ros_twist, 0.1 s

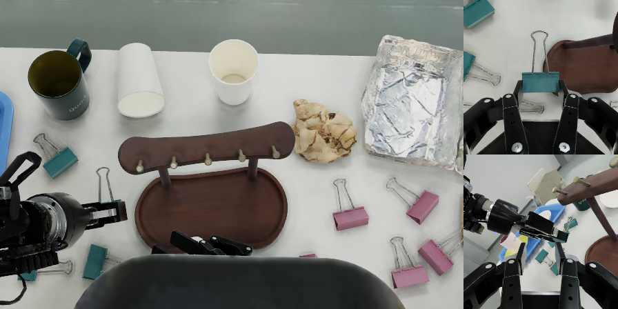R 280 75 177, 49 85 -18, 60 -48 -64, 41. L 345 181 93, 34 -29 -89, 8 -94 34, 50. Camera 48 -13 1149, 35 1 -94, 2 -100 0

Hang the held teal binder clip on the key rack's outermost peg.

right_twist: {linear: {x: -0.004, y: 0.005, z: -0.002}, angular: {x: 0.09, y: -0.05, z: 0.01}}
right_gripper: {position: 0.040}
left_twist: {linear: {x: -0.057, y: -0.064, z: 0.078}, angular: {x: -0.38, y: -0.13, z: 0.56}}
left_gripper: {position: 0.008}
